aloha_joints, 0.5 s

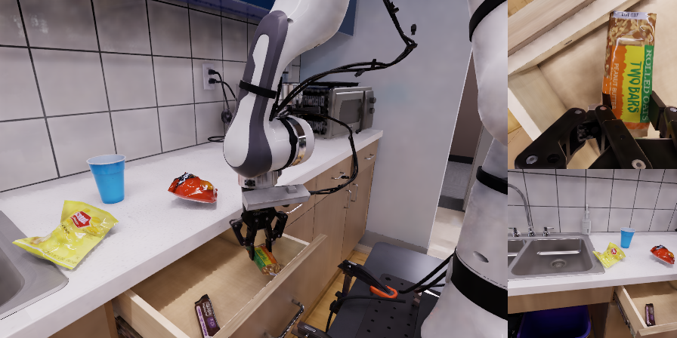R joints -16 24 3 -146 3 164 17, 403 -82 115, -9 6 -99, 56 83 0, 38. Camera 87 394 508, 55 -78 -31, -82 -58 0
[-0.274, 0.412, 0.057, -2.555, 0.046, 2.870, 0.298, 0.44]

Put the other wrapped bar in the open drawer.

[-0.269, 0.619, 0.045, -2.451, 0.032, 2.969, 0.281, 0.00]
